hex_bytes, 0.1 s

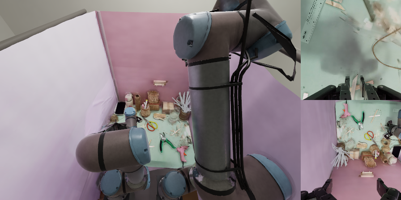R 213 267 493, 3 89 46, -100 1 5, 88. L -133 944 515, 0 100 0, -25 0 97, 22. Camera 987, 1 71 70, 100 -1 0

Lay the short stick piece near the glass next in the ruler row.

8008008008008008000008078038018008007F1BE7
